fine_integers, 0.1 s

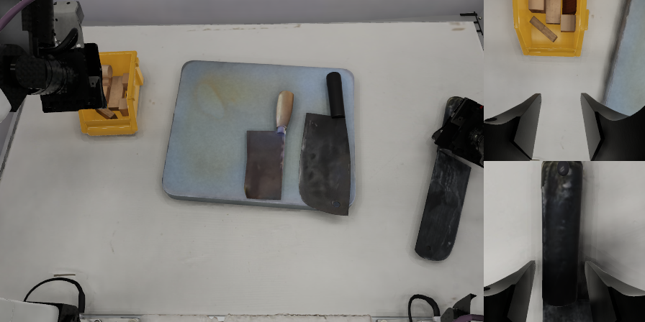R 390 -410 23, 71 -11 -70, -36 -90 -22, 56. L 383 299 188, 57 4 -82, 8 -100 0, 49. Camera 1 8 736, 43 3 -90, 1 -100 -3
38969,-41020,2255,-27583,6641,-11918,5646,38304,29895,18802,-29727,-1202,-9392,4857

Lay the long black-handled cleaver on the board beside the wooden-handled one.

38969,-41020,2255,-27583,6641,-11918,5658,38535,30188,20436,-29418,-914,-10280,4854
